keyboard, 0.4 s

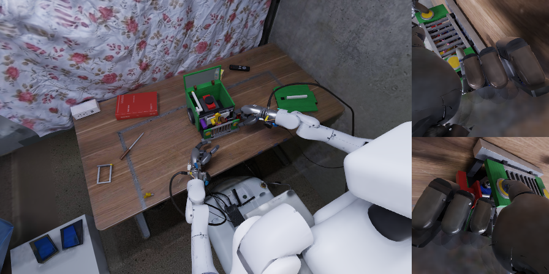R 154 876 603, -49 86 -15, 32 1 -95, 9, tips -57 -152 228, -58 -170 226, -25 -142 141, -5 -144 132, 11 -151 128. L 37 880 471, 83 18 54, -53 58 62, 53, tips -76 133 218, -78 201 221, -35 149 126, -22 154 116, -3 163 109. Camera 963, 0 86 51, 100 0 0

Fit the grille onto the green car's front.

R> a1 f1 x9
